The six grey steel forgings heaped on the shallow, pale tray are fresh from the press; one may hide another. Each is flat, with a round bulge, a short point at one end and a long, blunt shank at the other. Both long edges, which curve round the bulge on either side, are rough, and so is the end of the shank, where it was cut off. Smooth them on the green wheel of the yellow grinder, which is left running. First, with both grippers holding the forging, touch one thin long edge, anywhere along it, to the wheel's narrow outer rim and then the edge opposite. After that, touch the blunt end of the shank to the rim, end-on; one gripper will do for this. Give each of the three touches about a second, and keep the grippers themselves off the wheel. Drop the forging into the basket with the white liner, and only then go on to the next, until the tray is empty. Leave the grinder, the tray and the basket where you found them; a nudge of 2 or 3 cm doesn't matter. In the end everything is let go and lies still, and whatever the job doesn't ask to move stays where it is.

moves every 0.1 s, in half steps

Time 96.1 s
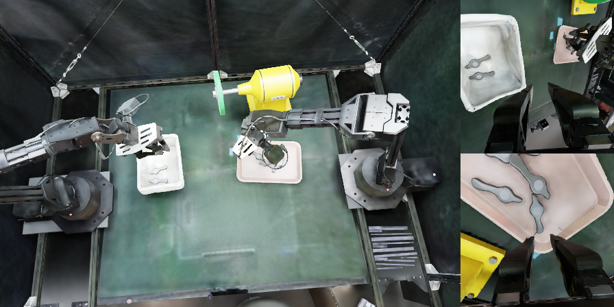C571 R514756341500600499432499427024 L453713325555583510582444513022

R511536495 L533488535503496472500
R511536495 L529492535500496474500
R511530495 L518500524499496484500
R511524495 L514500521499496484500
R511520495 L514502517500496482500
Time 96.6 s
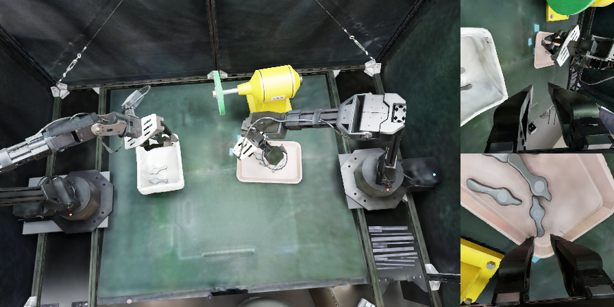C571 R514758341500600499432499427024 L460710330569572511571430511022

R509518495 L510502519499496484500
R509518495 L508504517499496484500
R511518495 L507504513499496484500
R508514497 L507504515500494482500
R506510497 L503506512499494488500
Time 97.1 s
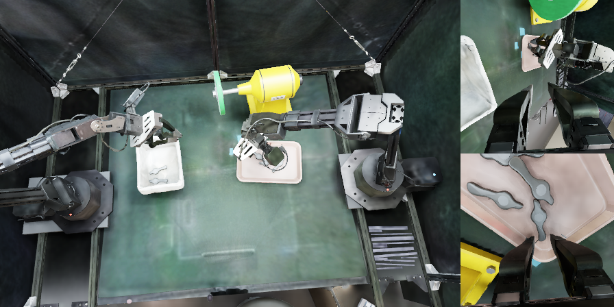C571 R515760341501600499432500427024 L463708333578562513561421510022

R504506498 L501506512499496486500
R502506498 L503506510500498482500
R502506498 L501506512497496484500
R502506498500500498476 L497508510495494491500
R502506498500500498476 L495510506496494498500
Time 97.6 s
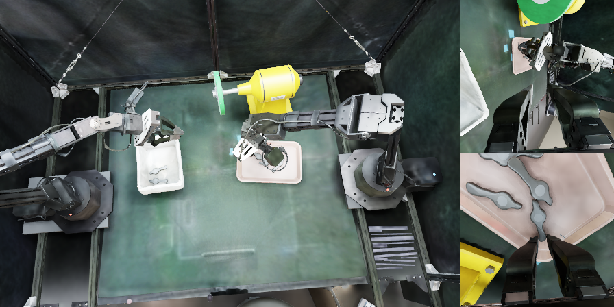C571 R515760341501600499432500426012 L464707335584553513552415510022

R506502501500500498488 L494512503
R506502503500500498489 L494512501
R506502503500500498489 L494512501
R504502500500500498489 L496508500
R504502500 L498504502
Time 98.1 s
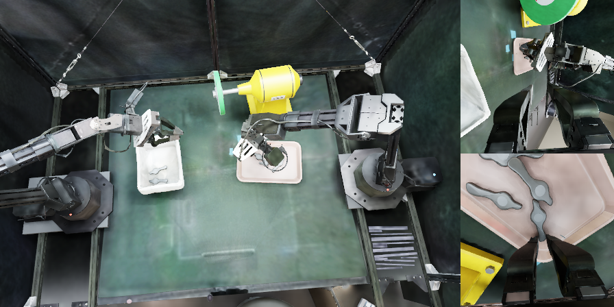C571 R515760341501600499432500426012 L464708335583554514553416511022

R506502503
R506502503
R506502503
R506502503
R506502503
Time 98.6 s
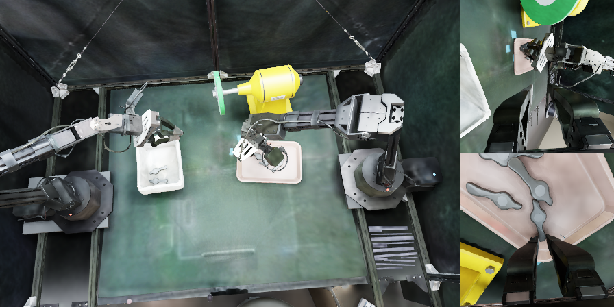C571 R515760341501600499432500426012 L464708335583554514553416511022

R506502503
R506502503
R506502503
R506502503
R506502503
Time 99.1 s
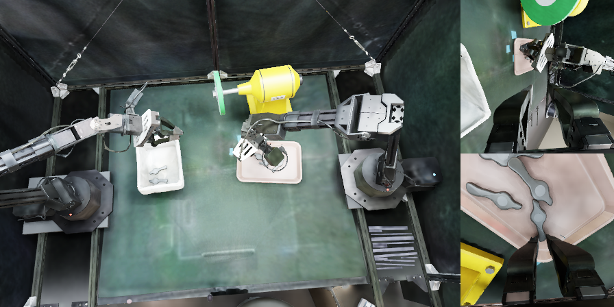C571 R515760341501600499432500426012 L463708335583554514553416511022

R506502503
R506502503
R506502503
R506502503
R506502503
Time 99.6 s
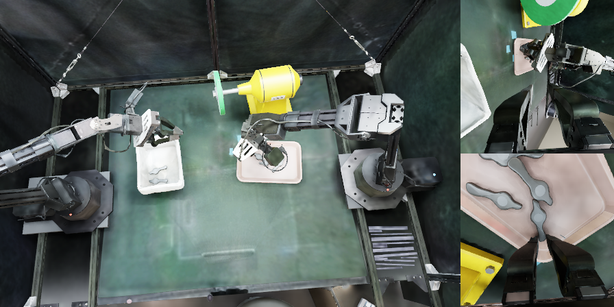C571 R515760341501600499432500426012 L463708335583554514553416511022

R506502503
R504502500
R506502503
R506502503
R504484502 L505502509500500496500
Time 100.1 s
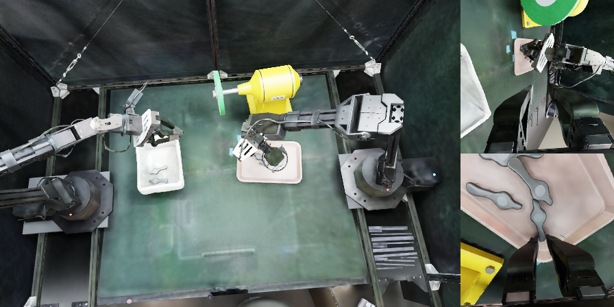C571 R515760340502600499432500426012 L464708335583553514552415511022

R504464502 L512506521501500492500
R504458504500518498490 L517512532499500490500
R489450507500534504490 L519514538497498490500
R481444510501544508490 L521512538497498488500
R479442512501546508490 L521506536499498488500
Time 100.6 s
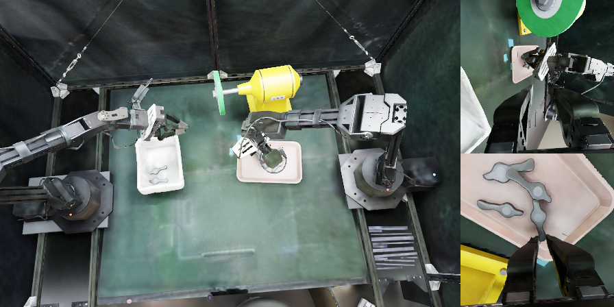C571 R517756340506600497419503441012 L467712342586549515548413509022

R476440516501546508490 L523502532499498486500
R476440518501548508490 L524496528499498486500
R476436520503548508490 L526492526499498486500
R474434522503548508490 L524490524501500484500
R472432522501548508490 L522488520501500484500
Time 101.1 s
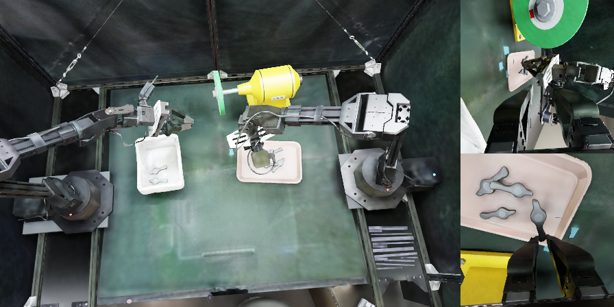C571 R515749341506600496404505473012 L471715347589542515541409509022

R474432524501548508490 L522486518501498484500
R474434524501548508490 L523486514501498484500
R474434524501548508490 L521484512501500484500
R472434524501548508490 L519486508501500484500
R474434522501548506490 L518486506503500484500
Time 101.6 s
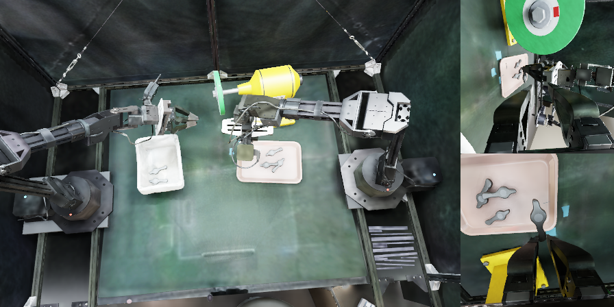C571 R511740344505600495401505509012 L474716350592534516533406509022

R474436522501548506490 L516486505501500484500
R476440522501548506490 L514488501501502484500
R476444522501548506490 L512490501501502486500
R478446522500548504490 L510490501501500486500
R478446524500548504490 L510494499501500486500
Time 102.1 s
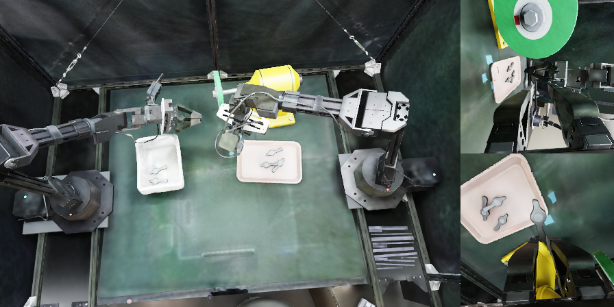C571 R508731346504600494410506544012 L477715351595526517525403507022

R478448522500548504490 L510494499499500486500
R478448522500548504490 L511494495499502486500
R478446522500548504490 L510492497501500486500
R478448522500548504490 L511492495501500486500
R478448524500548504490 L513492493501502486500
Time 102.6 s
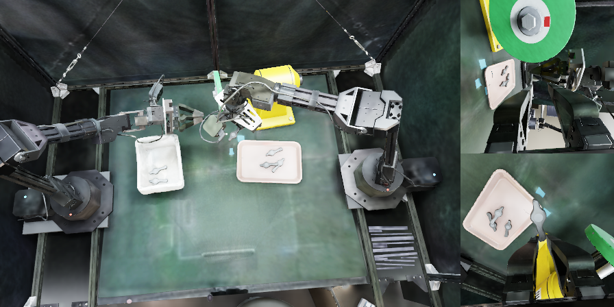C571 R505724349504600492432508573012 L479715353597518518517402507022

R480450524502548504490 L515490491501504486500
R484454523500548504490 L513492491501502486500
R484458523502546504490 L513488493503502484500
R484462523500544504490 L513488491501502484500
R486468521502532504490 L509490491501502488500
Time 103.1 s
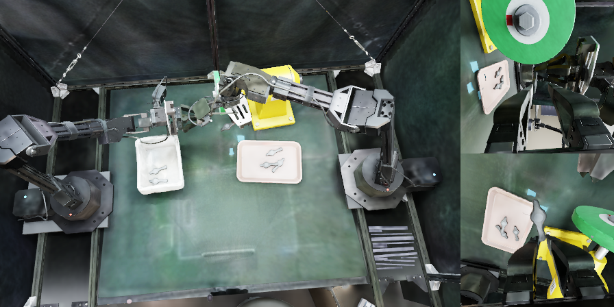C571 R503719351504600491461509592011 L481716353598510518509401506022

R488468519501532506490 L509490491501502490500
R488468519501536506490 L509490491503502488500
R490470519501530506490 L509490491503502490500
R490470521502532504490 L509490491501502488500
R488470521502540504490 L511488493503502486500
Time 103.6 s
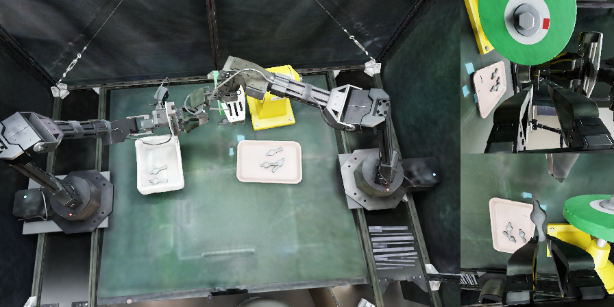C571 R502718353503600491485510598011 L482716353598505519504400506022

R488472517501530506490 L509486491503502488500
R493476515501514506490 L507484493503502492500
R493478511501504506490 L505484492503502494500
R493478511501504506490 L505486492
R493478511501504508490 L505484492
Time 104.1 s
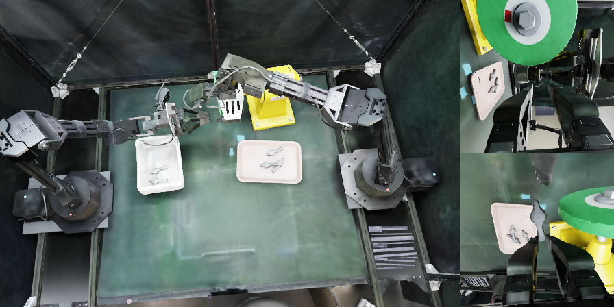C571 R501717354504599490493510599011 L483716353598503519502400505022

R495478512503502508490 L505484492
R497478510503502506490 L503486494
R497482506 L500490498
R498482502 L500490498
R500488500 L500492500
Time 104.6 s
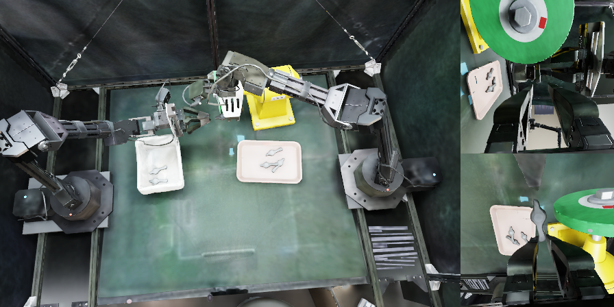C571 R501716355501600491494509599011 L483715352598501518500400505022

R502488500 L500494500
R502492500
R500496500
hold
hold
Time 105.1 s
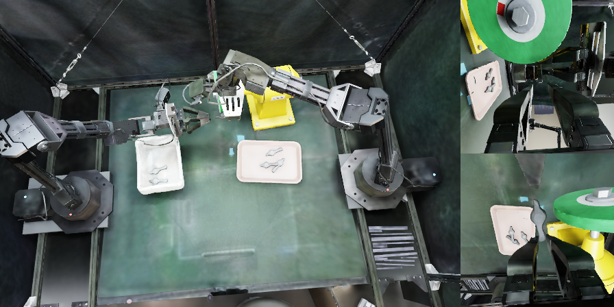C571 R501714355500600491494509599011 L483715352598501518500400504022

hold
hold
hold
hold
hold
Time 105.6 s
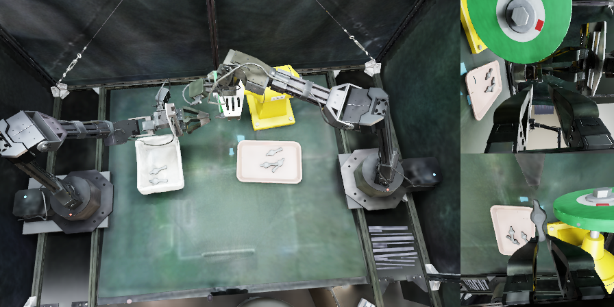C571 R501714355500600491494509599011 L483715352598501518500400504022

hold
hold
hold
hold
hold
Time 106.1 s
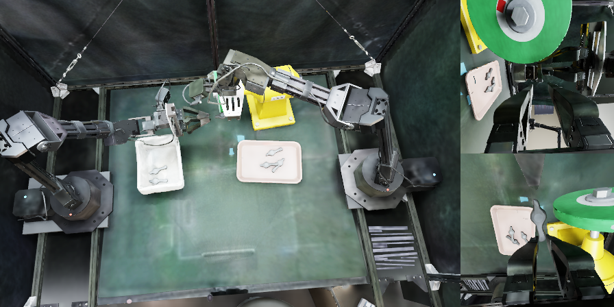C571 R501714355500600491494509599011 L483715352598501518500400504022

hold
hold
hold
hold
hold
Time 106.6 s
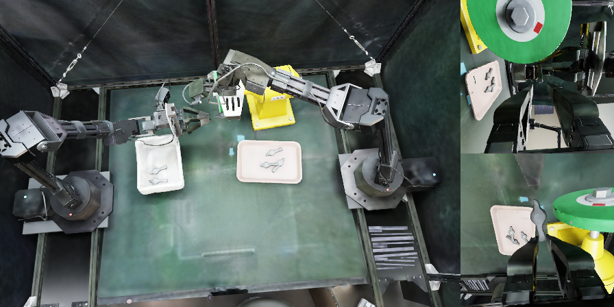C571 R501714355500600492494508599011 L483715352598501518500400504022

hold
hold
hold
hold
hold
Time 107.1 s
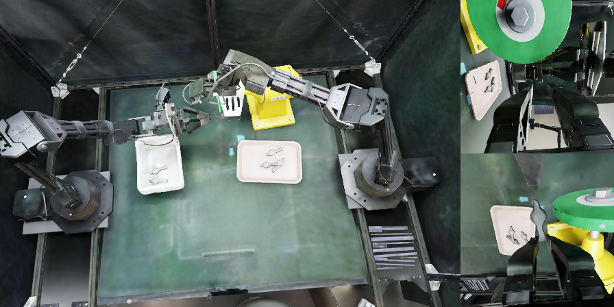C571 R501714355500600492494508599011 L483715352598501518500400504022

hold
hold
hold
hold
hold
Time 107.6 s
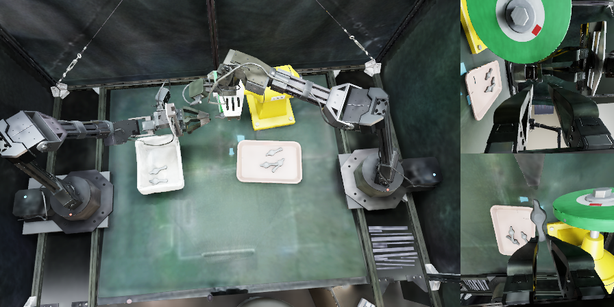C571 R501714355500600492494508599011 L483715352598501518500400504022

hold
hold
hold
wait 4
L510498501498502502500
L518496500
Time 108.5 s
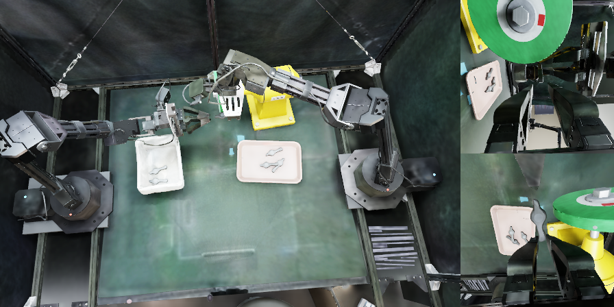C571 R500714355500600492494508599011 L483715352598502518501400505022

L526494502
L530496503498502502500
L530500507
L530504507
L522506506
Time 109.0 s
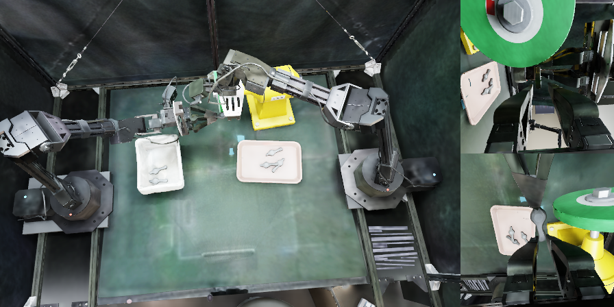C571 R500714355500600492494508599011 L489714352599502517502400505022

L512504503
L506504503
L504504504
L504504504498498500477
L504504504498498500477
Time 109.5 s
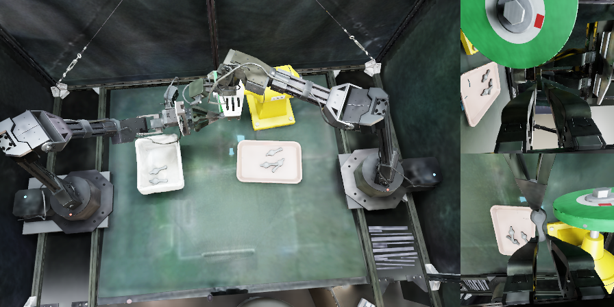C571 R501714355500600492494508599011 L489714352599503517502400505010

L504502502498500500489
L504502502498500500493
L502500500500500500493
L502500500500500500493
R498502504 L500502504
